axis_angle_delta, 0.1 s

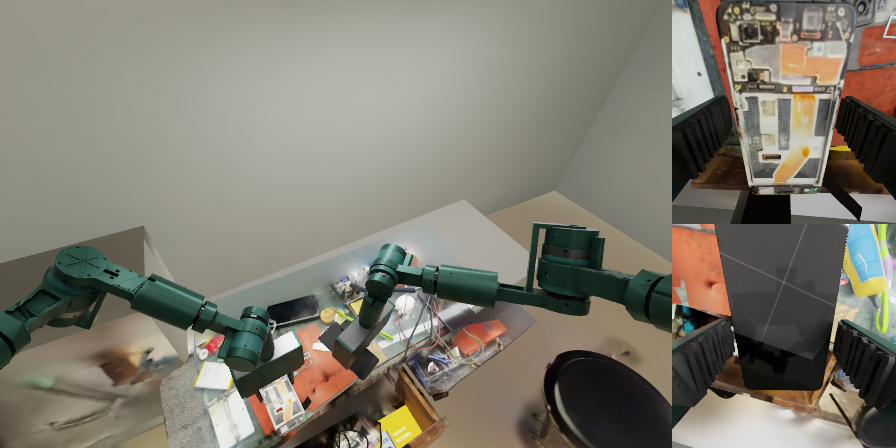R 424 -48 127, 6 10 -99, 74 -67 -2, 69. L 362 148 77, -3 0 -100, 51 -86 -2, 74. Base. Camera 59 -1 892, 74 0 -68, 0 -100 0

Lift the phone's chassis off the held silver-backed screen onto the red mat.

right position: 0.0 0.0 0.0; rotation: -0.79 -0.52 0.33 1.7; gripper: 5.8
left position: -0.1 0.1 -0.6; rotation: -0.13 -0.09 -0.99 0.1; gripper: 6.3
base: 0.0 0.0 0.0
